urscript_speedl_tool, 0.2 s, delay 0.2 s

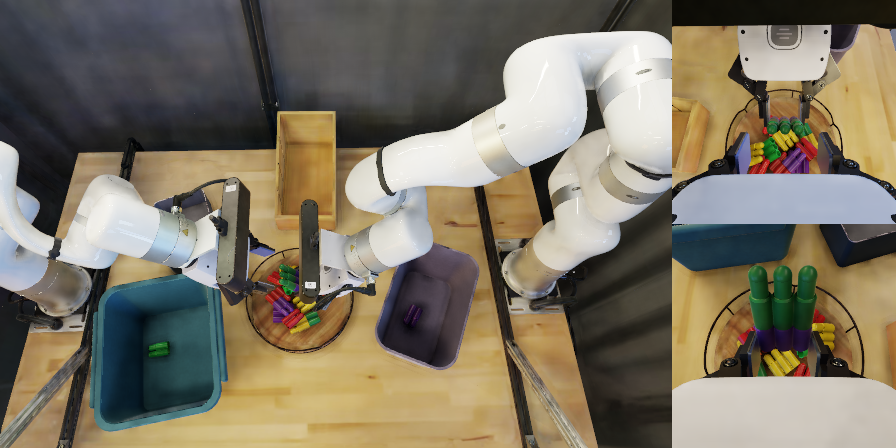R -76 833 269, -64 77 -3, -4 0 100, 43. L -137 758 267, 65 76 2, 4 -1 -100, 64. Camera 991, -1 90 43, 100 1 0

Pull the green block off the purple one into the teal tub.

speedl(in_tool([0.000, 0.000, 0.000, 0.00, 0.00, 0.00]), a=5) # right
rq_move(255) # right
speedl(in_tool([-0.003, -0.003, 0.110, 0.00, 0.00, 0.00]), a=5) # left
rq_move(70) # left
